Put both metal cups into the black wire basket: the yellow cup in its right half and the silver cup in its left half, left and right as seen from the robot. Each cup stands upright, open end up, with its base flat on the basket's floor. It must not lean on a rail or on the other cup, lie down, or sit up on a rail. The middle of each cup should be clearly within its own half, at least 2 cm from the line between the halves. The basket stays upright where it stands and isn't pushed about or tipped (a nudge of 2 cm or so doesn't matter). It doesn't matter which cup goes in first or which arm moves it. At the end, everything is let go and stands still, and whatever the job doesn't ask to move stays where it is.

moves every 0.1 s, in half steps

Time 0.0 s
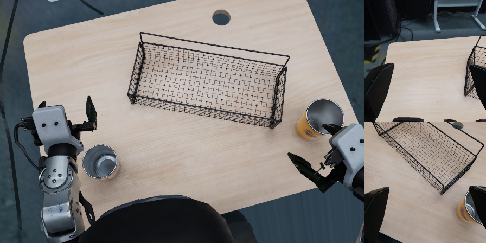C574 R553653283450558564580503560082e558637214 L440659305487532594599502513082e455651218

R509508509500504498500e500502504
R531530529501514490500e497506514
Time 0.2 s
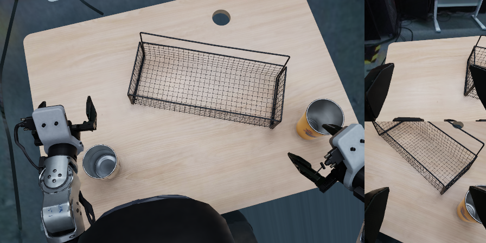C574 R553653283450558564580504560082e558637214 L440659305487532594599502513082e455651218

R556558551502524478500e496512526
R571580563501530466500e493516533
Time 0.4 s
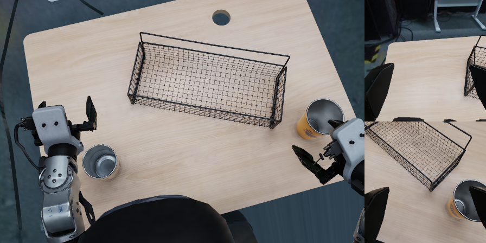C574 R559659288460561568585497552082e558639217 L440659305487532594599502513082e455651218

R571590561498528460500e493516535
R558582549497522462500e493514533
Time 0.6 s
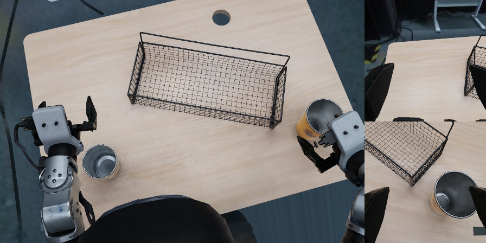C574 R565667293474566571589488544082e557640220 L440659305487532594599502513082e455651218

R537560532497512470500e494508524
R519528516500504482500e497504512
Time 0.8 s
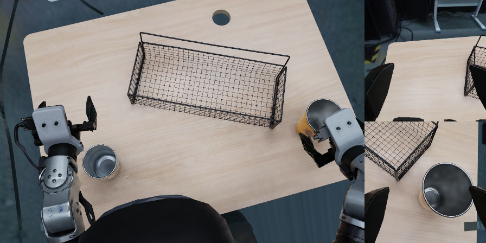C574 R568672295482568571589481541082e556641221 L440659305487532594599502513082e455651218

R505508509501500492500
R501498506
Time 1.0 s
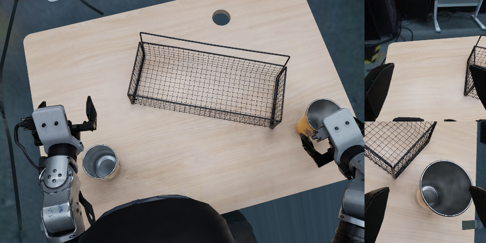C574 R569673295483569571589480541082e556641222 L440659305487532594599502513082e455651218

R499498506
R499496506
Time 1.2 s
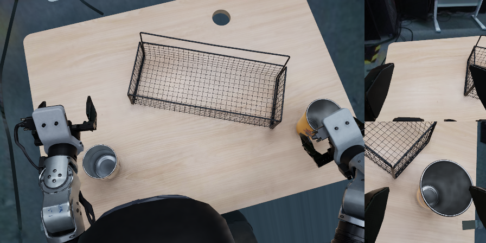C574 R569673296483569571589480541082e556641222 L440659305487532594599502513082e455651218

R499496506
R500496504
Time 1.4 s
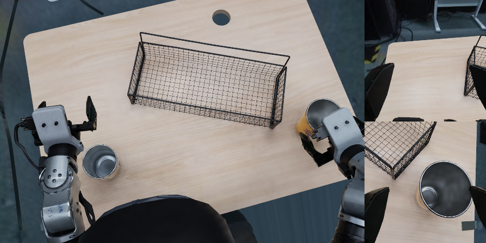C574 R568673296483569571589479541082e556641222 L440659305487532594599502513082e455651218

hold
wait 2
R497508508500500500472
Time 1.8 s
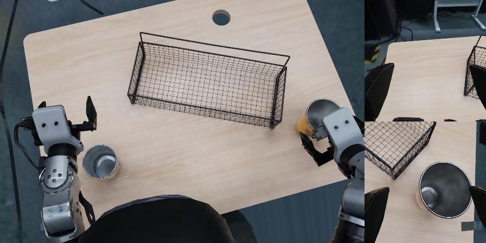C574 R568673296483568571589479541082e556641222 L440659305487532594599502513082e455651218

R494518518500500500472
R492534523498500500472
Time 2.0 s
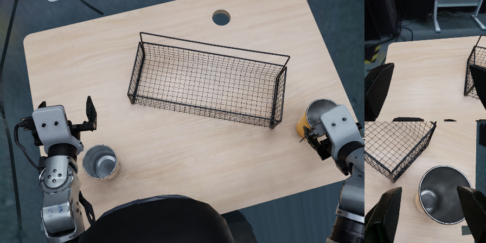C574 R568674298483568572589479541052e556642224 L440659305487532594599502513082e455651218

R490542523498500500486
R492548521498500500480
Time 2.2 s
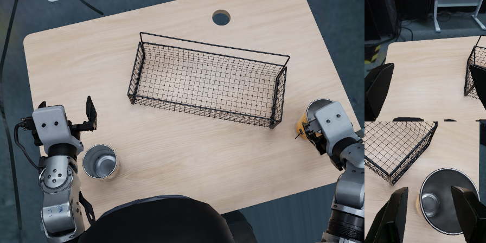C574 R567677301483568571589478541039e555642226 L440659305487532594599502513082e455651218

R492550521498500500486
R493544515498500500492
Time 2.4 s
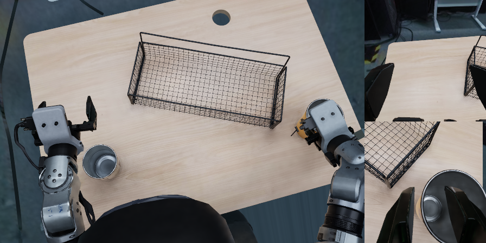C574 R567680302483568571589478541030e555643228 L440659305487532594599502513082e455651218

R493538511
R493526505
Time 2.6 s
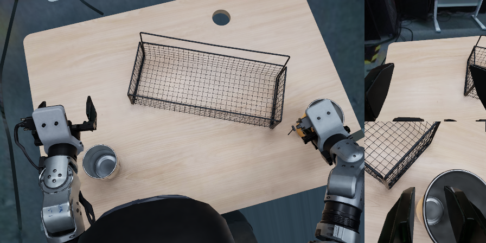C574 R566684304484568571589478541029e554643229 L440659305487532594599502513082e455651218

R494520501
R496510500500500502471
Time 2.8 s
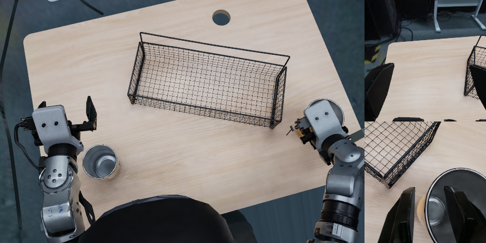C574 R566685304484569571588478541029e554643230 L440659305487532594599502513082e455651218

R496506500500500502471
R496504502500500502486
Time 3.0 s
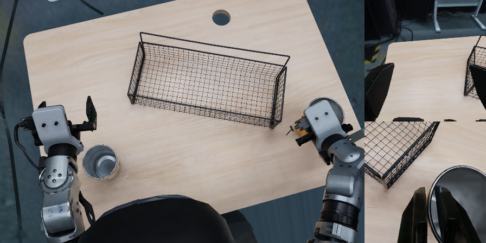C574 R566685304485568572588477541009e554643230 L440659305487532594599502513082e455651218

R494504499498500502492
R494506497498500502492
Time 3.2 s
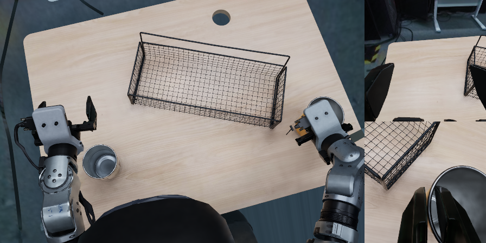C574 R566685304485568572588477541008e554643230 L440659305487532594599502513082e455651218

R494506497498500502492
R496492498
R496478498
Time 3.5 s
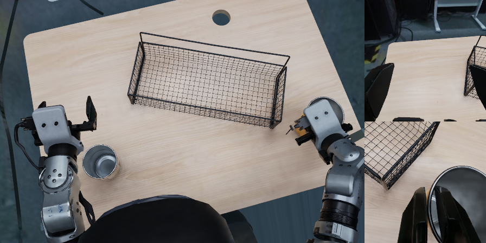C574 R566685304484569571589478541008e554643230 L440659305487532594599502513082e455651218

R496446498
R500418502
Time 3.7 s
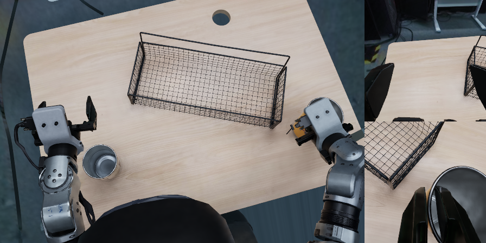C574 R565683303483570570589480542008e554643229 L440659305487532594599502513082e455651218

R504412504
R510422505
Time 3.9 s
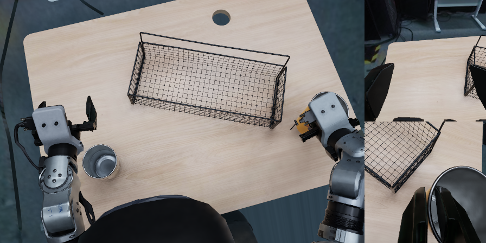C574 R564674304482569570589480542008e556642229 L440659305487532594599502513082e455651218

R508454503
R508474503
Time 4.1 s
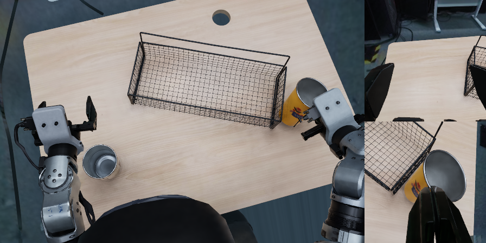C574 R565671304483569570589480542000e556642229 L440659305487532594599502513082e455651218

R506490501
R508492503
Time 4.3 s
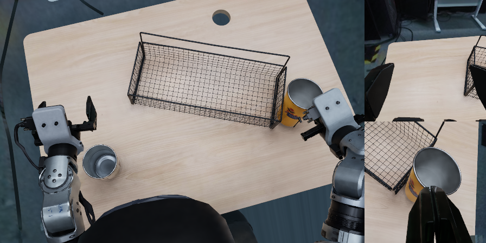C574 R564671304482569570589480542000e556642229 L440659305487532594599502513082e455651218

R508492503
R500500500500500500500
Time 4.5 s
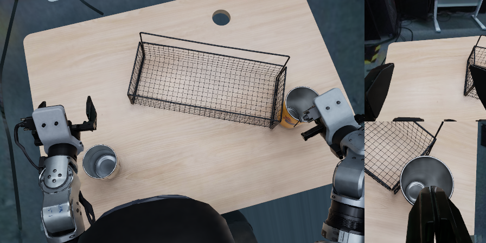C574 R565670304483569570589480542000e556642229 L440659305487532594599502513082e455651218

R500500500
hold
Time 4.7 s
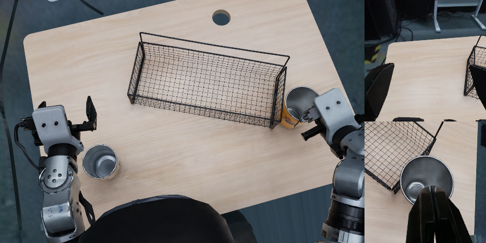C574 R565670304482569570589480542000e556642229 L440659305487532594599502513082e455651218

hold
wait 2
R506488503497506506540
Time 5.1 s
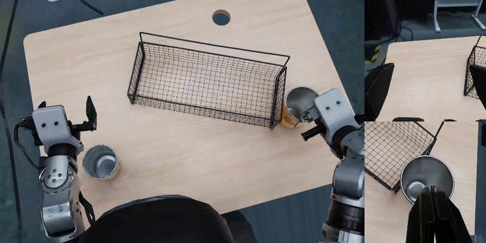C574 R565670304482569570589481542005e557642230 L440659305487532594599502513082e455651218

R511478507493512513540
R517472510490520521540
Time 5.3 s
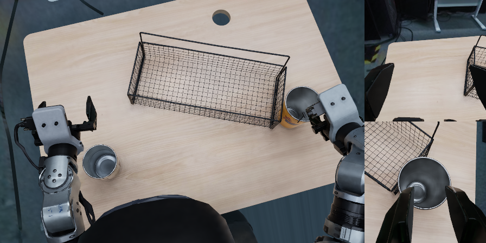C574 R566668305483570569591484539037e557641232 L440659305487532594599502513082e455651218

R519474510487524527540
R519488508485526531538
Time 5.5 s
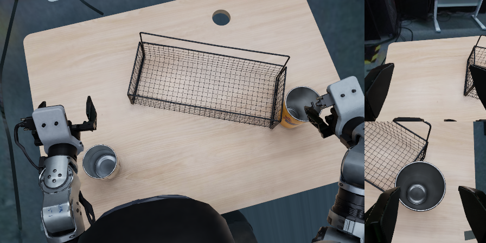C574 R568666306483571568594492532067e559640235 L440659305487532594599502513082e455651218

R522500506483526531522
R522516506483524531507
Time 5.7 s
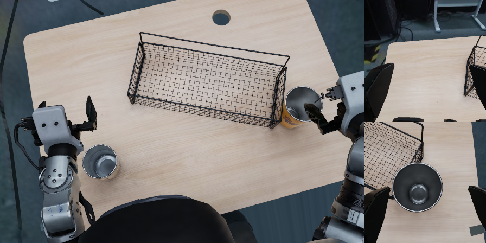C574 R570665307482573566597502525080e559639239 L440659305487532594599502513082e455651218

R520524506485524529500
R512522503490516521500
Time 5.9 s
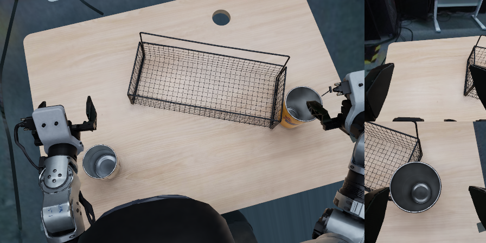C574 R571668308480574564598510518081e560638241 L440659305487532594599502513082e455651218

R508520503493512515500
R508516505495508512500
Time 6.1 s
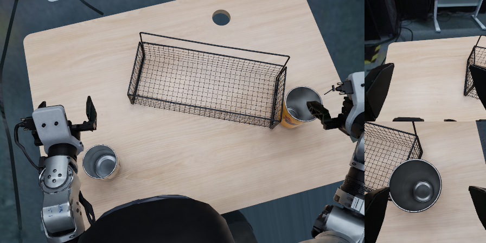C574 R572669308479575563598515515081e559638243 L440659305487532594599502513082e455651218

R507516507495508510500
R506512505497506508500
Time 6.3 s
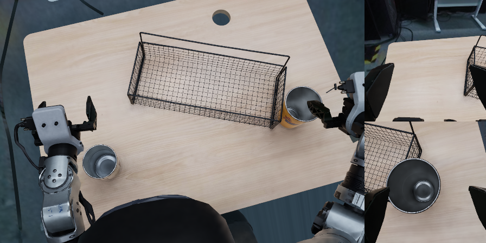C574 R573671308479575562598518512081e559638244 L440659305487532594599502513082e455651218

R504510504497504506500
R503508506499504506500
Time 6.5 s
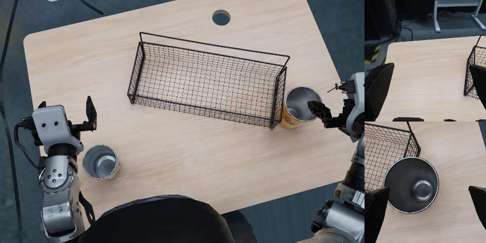C574 R573672308479576562598519510081e559638244 L440659305487532594599502513082e455651218

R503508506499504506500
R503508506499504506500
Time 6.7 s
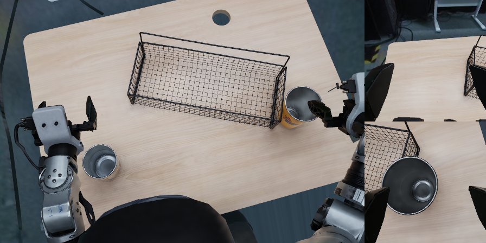C574 R574673308479576562597521509081e559637245 L440659305487532594599502513082e455651218

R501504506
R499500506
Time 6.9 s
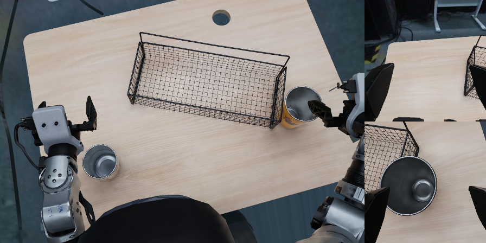C574 R574674308478576561597522507081e559637245 L440659305487532594599502513082e455651218

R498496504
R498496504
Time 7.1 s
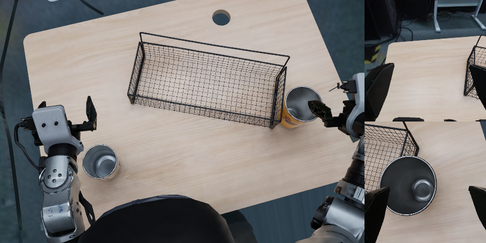C574 R574674308478576561597522507081e559637245 L440659305487532594599502513082e455651218

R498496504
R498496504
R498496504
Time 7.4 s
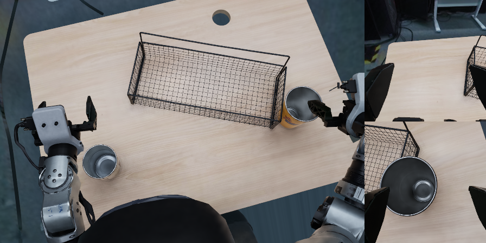C574 R574674308478576562597523507081e559637245 L440659305487532594599502513082e455651218

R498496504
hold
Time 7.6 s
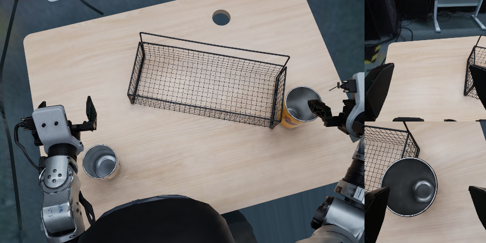C574 R574674308478575562597522507081e559637245 L440659305487532594599502513082e455651218

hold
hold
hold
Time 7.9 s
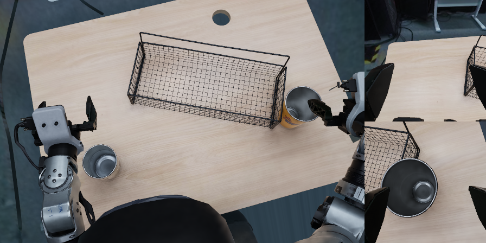C574 R574673309478575562597522508081e559637246 L440659305487532594599502513082e455651218

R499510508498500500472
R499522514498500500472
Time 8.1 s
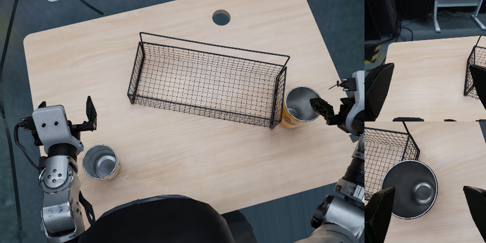C574 R574673309478575562597522508069e559637246 L440659305487532594599502513082e455651218

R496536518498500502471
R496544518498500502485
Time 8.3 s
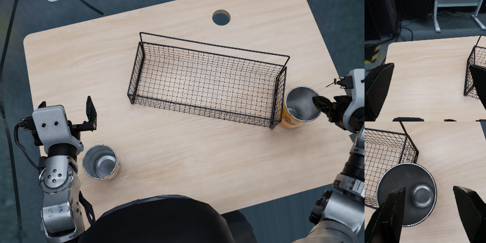C574 R574676312478575562597522507044e558637248 L440659305487532594599502513082e455651218

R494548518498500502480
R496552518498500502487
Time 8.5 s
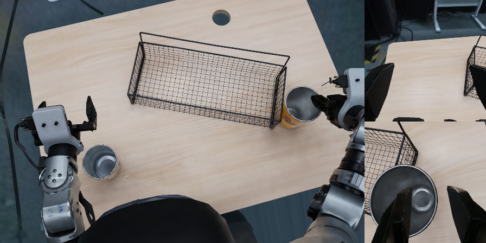C574 R573680314478575562597523507032e558636251 L440659305487532594599502513082e455651218

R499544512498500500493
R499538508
